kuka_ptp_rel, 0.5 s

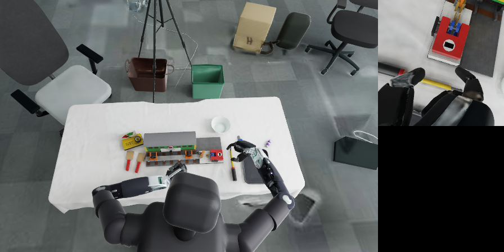R joints -57 -59 56 -65 -6 -17 31, 420 -227 69, -10 55 -83, 91 39 15, 47, tips 17 7 127, 21 82 148, 6 39 86, -11 34 83, -29 33 81. L joints -38 30 -60 -106 -122 -4 -27, 329 42 83, 87 -11 -47, 1 -97 24, 28, tips -35 9 128, -33 69 144, -11 34 85, 6 36 82, 22 39 80. Camera -10 -12 1197, 46 2 -89, 7 -100 2

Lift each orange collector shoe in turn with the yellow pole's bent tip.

R: PTP_REL {A1 0.38, A2 -0.95, A3 0.55, A4 -0.41, A5 5.90, A6 -6.90, A7 -4.68}
R: GRIP(46.2)
L: PTP_REL {A1 3.20, A2 10.50, A3 1.26, A4 -3.20, A5 1.70, A6 0.36, A7 6.36}
L: GRIP(36.0)
